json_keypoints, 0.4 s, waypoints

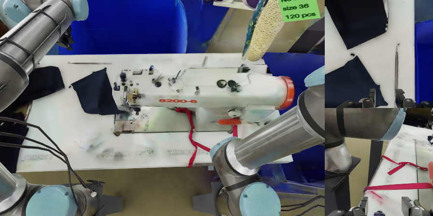R 220 -435 93, -18 82 -54, 95 29 13, 54. L 639 384 193, -1 0 -100, 100 1 -1, 34. Camera 9 -4 851, 43 -2 -90, -1 -100 2
{"right": {"points": [241.7, -534.1, 157.9, 184.7, -446.4, 88.4, 254.7, -424.6, 97.8]}, "left": {"points": [639.8, 383.8, 312.8, 666.1, 383.7, 192.6, 612.0, 383.4, 192.9]}}

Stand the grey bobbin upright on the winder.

{"right": {"points": [234.4, -548.4, 98.1, 182.2, -448.9, 42.0, 255.6, -438.5, 41.3]}, "left": {"points": [639.7, 383.6, 312.7, 666.3, 383.5, 192.6, 611.8, 383.2, 192.9]}}
